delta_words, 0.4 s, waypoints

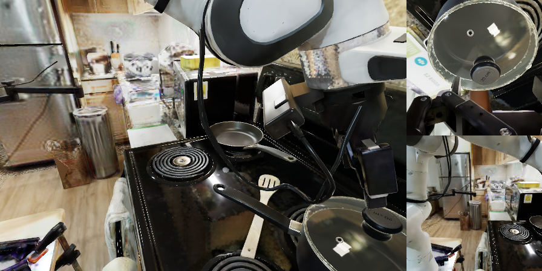R 235 211 265, 38 93 -5, 22 -3 97, 86. Camera 477, 0 44 90, 100 0 0

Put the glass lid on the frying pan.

R right 19 up 1 near 7 tipnear 3 ccw 1 tipright 2 close 1
